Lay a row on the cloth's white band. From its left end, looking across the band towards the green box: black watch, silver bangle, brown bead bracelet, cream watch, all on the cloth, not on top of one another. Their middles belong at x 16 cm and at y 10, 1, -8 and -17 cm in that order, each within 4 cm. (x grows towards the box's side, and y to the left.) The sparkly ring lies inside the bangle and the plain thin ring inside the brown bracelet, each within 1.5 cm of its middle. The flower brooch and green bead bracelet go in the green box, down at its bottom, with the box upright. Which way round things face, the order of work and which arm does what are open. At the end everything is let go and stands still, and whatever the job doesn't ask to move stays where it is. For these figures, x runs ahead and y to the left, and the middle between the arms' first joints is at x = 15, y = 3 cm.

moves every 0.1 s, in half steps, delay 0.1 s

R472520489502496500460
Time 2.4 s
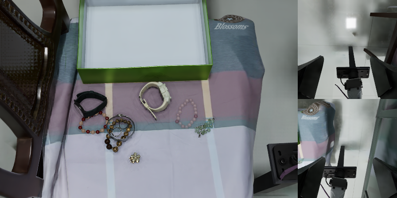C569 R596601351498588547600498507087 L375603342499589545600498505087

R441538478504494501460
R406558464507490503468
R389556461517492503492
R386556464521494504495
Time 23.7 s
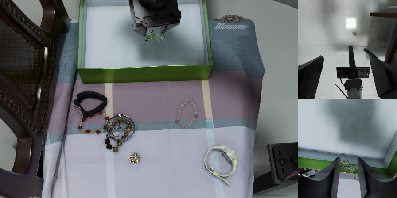C569 R502651344492594533599502517031 L375603342499589545600498505087

R506608511499506494500
R504606511499506494500
R504594511501506496500
R503584514501504496500
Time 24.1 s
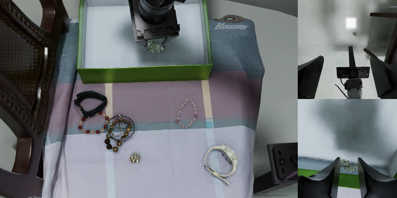C569 R503662344493594532599501516031 L375603342499589545600498505087

R504572511501504496500
R506564511501504494500
R512556508499504494500
R513550506499504492500
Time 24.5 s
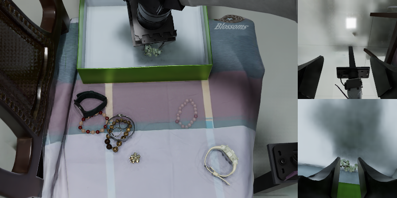C569 R501666345492594533599503516031 L375603342499589545600498505087

R517548503499504492520
R517546503498504490520
R517546503496504491514
R517544503496504491500
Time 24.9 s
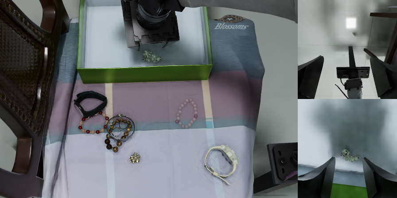C569 R501666345492594534599503516050 L375603342499589545600498505087

R516540501497504492500
R512526500499504494500
R504510501
R496498503
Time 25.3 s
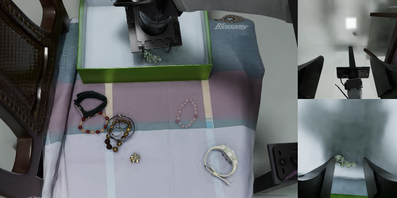C569 R504672345496595532599499514050 L375603342499589545600498505087

hold
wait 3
R500468498
R500438500
R498430500
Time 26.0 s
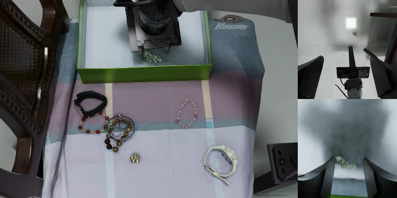C569 R503671346496594533599499514050 L375603342499589545600498505087

R496430501
R501410494
R502384489
R464382458514484508494
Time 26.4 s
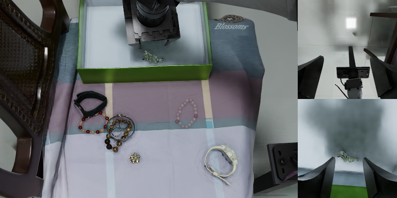C569 R502662347496594533599499513050 L375603342499589545600498505087

R435400420529472513494
R407426381537458516488
R388440366544454518488
R379448384549456526489
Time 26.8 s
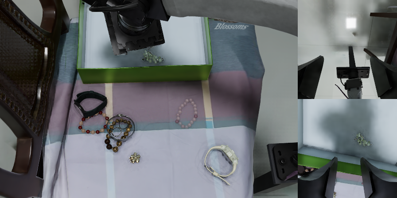C569 R491654334488590542596499529039 L375603342499589545600498505087

R378448402552460529495
R388448421550464529500
R392450430548464530500
R421478456537474522500
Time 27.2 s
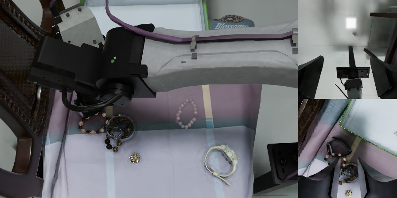C569 R473651314467577555586500551031 L375603342499589545600498505087

R444508474527482515500
R466534492518492507500
R478550500511496504500
R484550501509496502500
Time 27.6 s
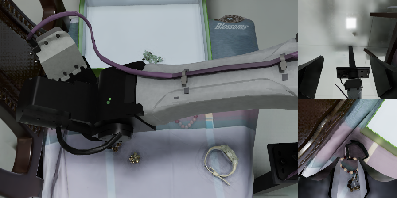C569 R466653309458568560582500558031 L375603342499589545600498505087

R487546498507496505500
R486524499505496505500
R485508497505496505500
R485496497505496505500
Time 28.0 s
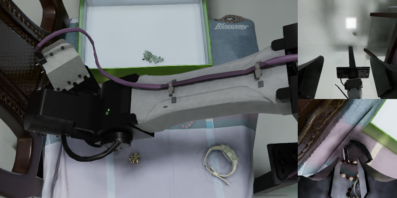C569 R466661310458568561582499558031 L375603342499589545600498505087

R487494496505496505500
R491494496505496503500
R493496495504496501500
R495498495
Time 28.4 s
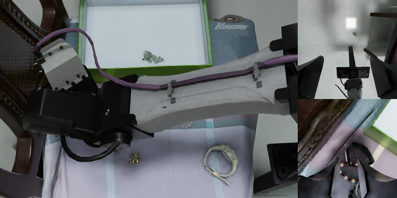C569 R465661310457566561582500558031 L375603342499589545600498505087

R497500494
R499500494
hold
hold
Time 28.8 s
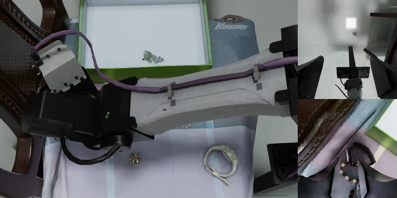C569 R464660309456565562581499559031 L375603342499589545600498505087

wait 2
R499502506
R498502511
R497502515
R495502519
R495506515
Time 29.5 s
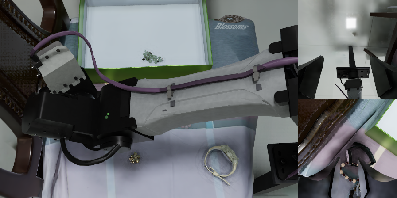C569 R464660309456565562580499559031 L375603342499589545600498505087

R496506513
R496518513
R498530513
R498540513
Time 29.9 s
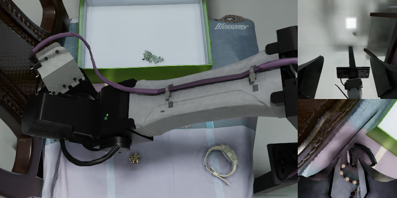C569 R463662309455565562580498560031 L375603342499589545600498505087

R500542512
R496528513
R496514513
R494504513
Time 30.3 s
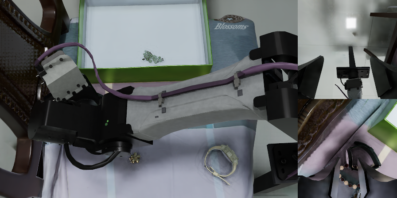C569 R464668309456565562580497560031 L375603342499589545600498505087

R496504513
R498504513496502503494
R500504512496502501494
R500504512498502500488
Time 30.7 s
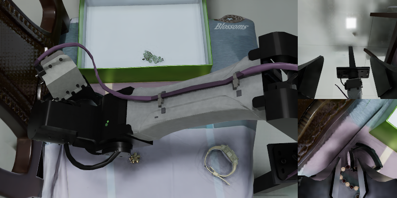C569 R463668310455565562580498560027 L375603342499589545600498505087

R500504512498500500488
R499504508498500500488
R501504504496500501491
R500504498496498501493
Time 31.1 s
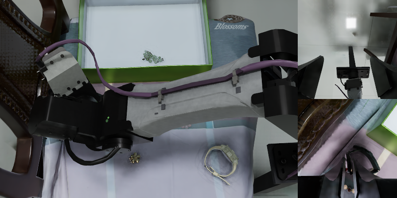C569 R463668311456564562581499559011 L375603342499589545600498505087

R499504496498498498495
R501502496498498498495
R501504496498498498495
R502502498498498498495
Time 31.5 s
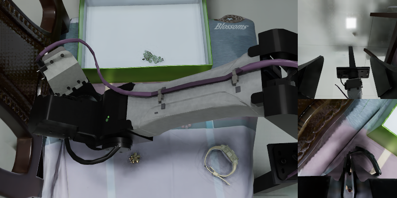C569 R463668311455565562581499559008 L375603342499589545600498505087

R502484498498498498504
R502464498
R502454498
R502444498
R500446498
R498446498
R494444501503502506500
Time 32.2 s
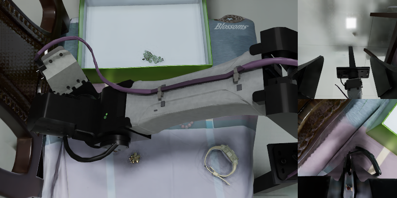C569 R464668311457568560580497560008 L375603342499589545600498505087

R492444501503502508500
R492444501503502508500
R490444502504502509500
R490446502504502509500
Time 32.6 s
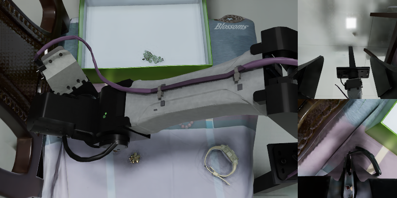C569 R465667311458568560580496560008 L375603342499589545600498505087

R490452502504502509500
R492462501504502509500
R494480503503502506500
R501498504
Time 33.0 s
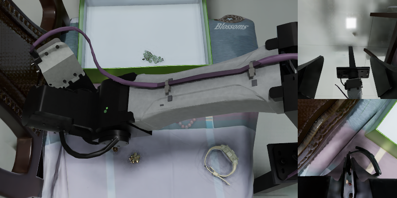C569 R463661311455566560580499560008 L375603342499589545600498505087

R501506504
R500506502
R500506502
R500506502
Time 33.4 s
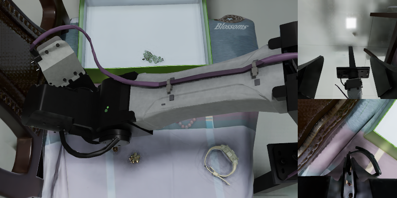C569 R464660312455565561580499559008 L375603342499589545600498505087

R500508500
R500506500
R500508500
R500508500
R500506498
R504508465
R507508430
R513510384500496498500
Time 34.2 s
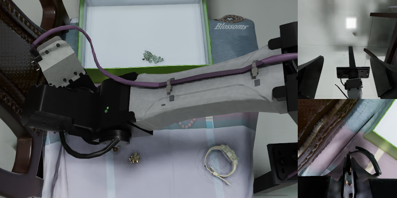C569 R463660309455564562581500559008 L375603342499589545600498505087

R522514354499496496500
R529514358
R531514380499502496500
R525522424499506496500
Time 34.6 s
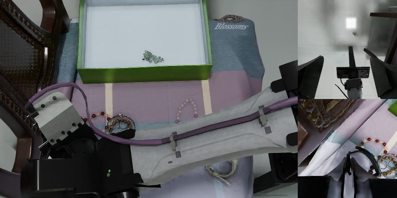C569 R465660284450564558577501564008 L375603342499589545600498505087

R521536458501508494500
R518548487502508491500
R516556497504506491500
R514552501504504489500
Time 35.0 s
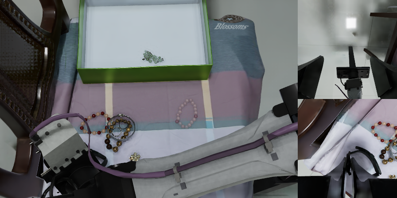C569 R465662279451564559578503562008 L375603342499589545600498505087

R514548501502502491500
R512544500502502491500
R514542499502502491500
R514542499502502491515
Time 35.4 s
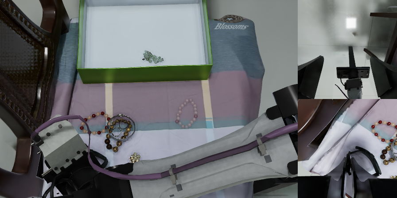C569 R465663279451564559579503562008 L375603342499589545600498505087

R514540499502502491515
R514540499504500489511
R516540499504500489500
R516536499502500489500
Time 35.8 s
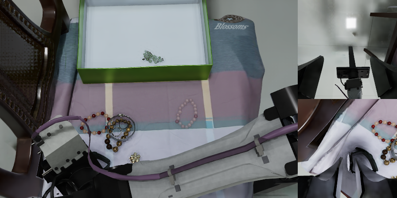C569 R465664279452564560579502561022 L375603342499589545600498505087

R514524497501500494500
R508510499
R504504499
hold
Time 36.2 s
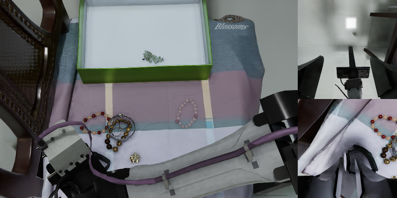C569 R467668279454565560579500561022 L375603342499589545600498505087

hold
R502466500
R500430500
R500422500
R494416499
R524438508485500495522
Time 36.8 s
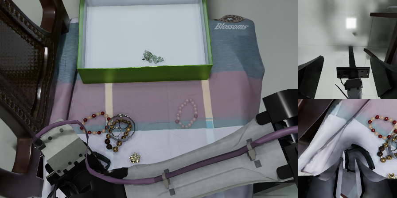C569 R467665279455566561579497561022 L375603342499589545600498505087

R554454517471500485522
R588466527452500472514
R614480536441502464500
R618494533438500461500
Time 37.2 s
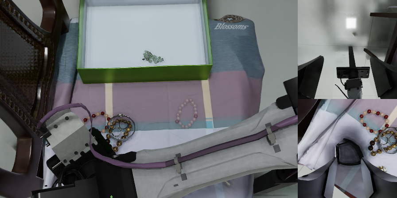C569 R477664283464578551580497560043 L375603342499589545600498505087

R611502516440496460500
R580510493452492472500
R554512484464490482500
R533498480476490492500
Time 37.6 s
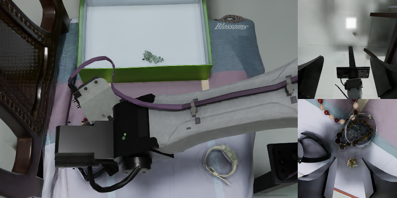C569 R490669288480592534581495558043 L375603342499589545600498505087

R515480483482492499500
R504472489486494503500
R502470491489494504500
R503470493491496504500
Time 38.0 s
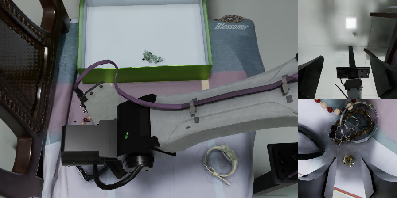C569 R491671286482593531580496560043 L375603342499589545600498505087

R503470493491496504500
R504470497492498503500
R504478499494498503500
R504490501
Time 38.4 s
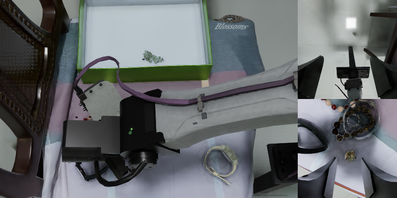C569 R491667286479594527579500561043 L375603342499589545600498505087

hold
R504504499
R502504500
hold
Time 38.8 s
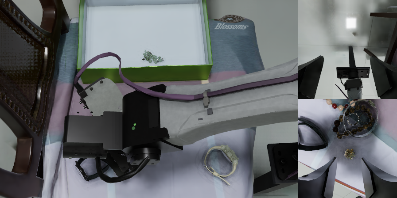C569 R491667286479594526579500562043 L375603342499589545600498505087

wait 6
R502506502
R503510504
R503518504
R496522503
R492526503
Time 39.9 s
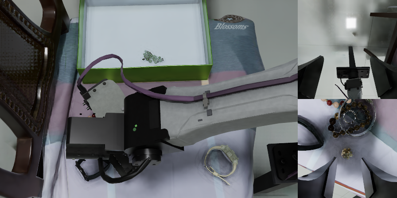C569 R494669286482595526579498562043 L375603342499589545600498505087

R486528503
R486526503
R486526503
R486522503
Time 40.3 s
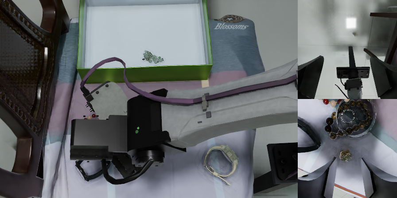C569 R494671286481595526579499562043 L375603342499589545600498505087

R486520503
R488518502500500500494
R491518504500500500494
R491518504500500500488
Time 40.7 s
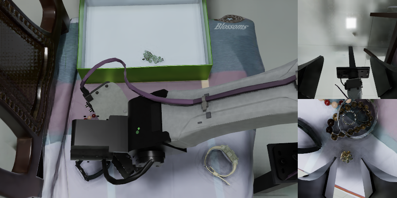C569 R494671286480594526579500562040 L375603342499589545600498505087

R491518504500500500488
R492516501500500500488
R494510501500500500488
R496504501500500500488
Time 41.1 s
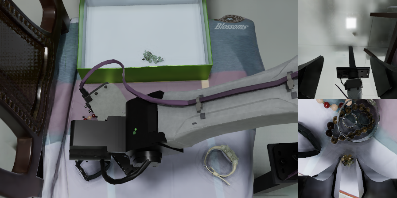C569 R493673286480595526579499561022 L375603342499589545600498505087

R498500500500500500488
R498500500500500500494
R498500500500500500494
R498480500500500500494
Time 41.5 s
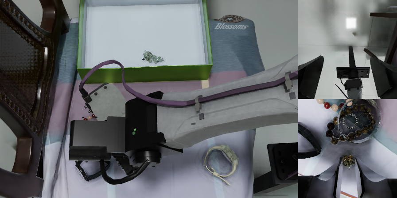C569 R493673286480594526579499562022 L375603342499589545600498505087

R498460500500500500504
R498452500
R496444499
R504454499
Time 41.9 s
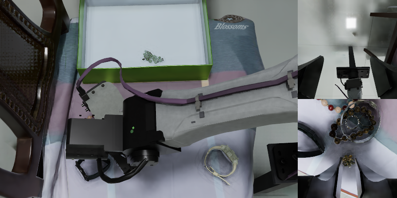C569 R491670286480594526579500562022 L375603342499589545600498505087

R506464499
R508468499
R504468499
R502468500
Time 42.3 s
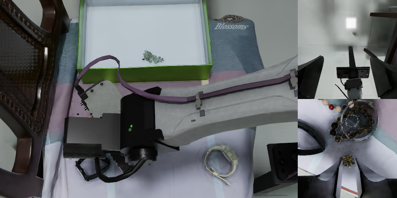C569 R492670286481595526579499562022 L375603342499589545600498505087

R502468500
R500470500
R500476500
R498478498
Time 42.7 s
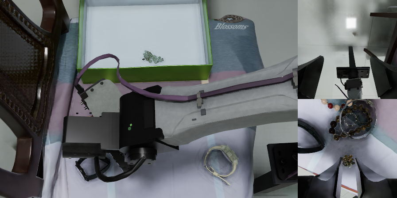C569 R492668286482595526579498562022 L375603342499589545600498505087

R498484498
R498494498
hold
hold
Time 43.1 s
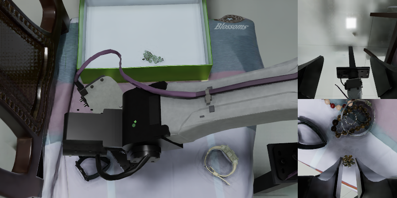C569 R492665286480594526579500562022 L375603342499589545600498505087

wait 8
R500472510500496500500
R499442518500492500500
R495434560500470500500
R494436599500448502500
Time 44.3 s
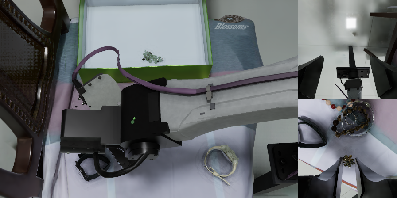C569 R491662287479594526577500564022 L375603342499589545600498505087

R501450628500430500500
R498460633502418498500
R490462624500410500500
R483464619500404500500
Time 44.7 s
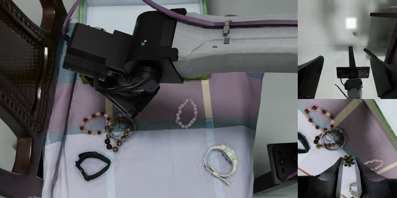C569 R492654309474594520559499581022 L375603342499589545600498505087

R485478617498402498500
R491498616497402492500
R497518596496406489500
R502526577494412489500
